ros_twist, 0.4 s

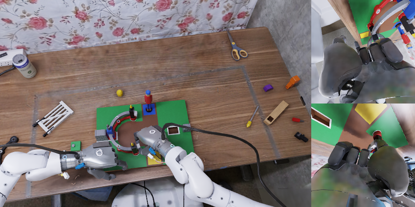R 411 53 78, 0 21 -98, -100 -1 0, 10, tips -61 -157 221, -63 -181 226, -24 -140 128, -9 -151 127, 10 -155 115. L 320 141 111, -12 -25 -96, 49 -86 16, 32, tips -68 152 208, -67 193 209, -31 151 116, -11 156 108, 6 158 101. Camera 112 38 1037, 45 -8 -89, -17 -98 0

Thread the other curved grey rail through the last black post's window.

right_twist: {linear: {x: -0.003, y: 0.004, z: -0.003}, angular: {x: 0.02, y: 0.01, z: -0.12}}
right_gripper: {position: 0.004}
right_thumb: {thumb_x: 0.000, thumb_y: 0.000, thumb_z: 0.000}
right_index: {index_x: 0.000, index_y: 0.000, index_z: 0.000}
right_middle: {middle_x: 0.000, middle_y: 0.000, middle_z: 0.000}
right_ring: {ring_x: 0.000, ring_y: 0.000, ring_z: 0.000}
right_little: {little_x: 0.000, little_y: 0.000, little_z: 0.000}
left_twist: {linear: {x: 0.000, y: 0.000, z: 0.000}, angular: {x: 0.00, y: 0.00, z: 0.00}}
left_gripper: {position: 0.033}
left_thumb: {thumb_x: 0.000, thumb_y: 0.000, thumb_z: 0.000}
left_index: {index_x: 0.000, index_y: 0.000, index_z: 0.000}
left_middle: {middle_x: 0.000, middle_y: 0.000, middle_z: 0.000}
left_ring: {ring_x: 0.000, ring_y: 0.000, ring_z: 0.000}
left_little: {little_x: 0.000, little_y: 0.000, little_z: 0.000}
